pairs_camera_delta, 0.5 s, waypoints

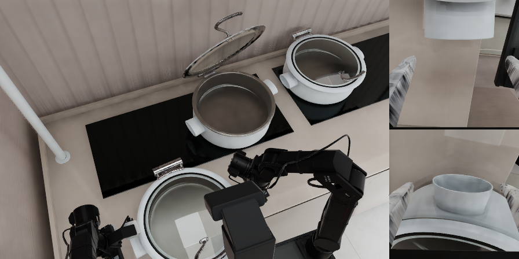R 180 197 1068, -8 39 92, 43 84 -32, 101. L -215 359 970, 31 39 87, 43 76 -49, 97. Camera 1120, 0 -54 -84

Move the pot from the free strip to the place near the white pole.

R: position x=-30 y=+42 z=+42 rotation rx=-20.2 ry=-18.3 rz=+9.3 grip=+1 | L: position x=+31 y=+15 z=+57 rotation rx=+0.7 ry=-0.2 rz=+0.3 grip=+1
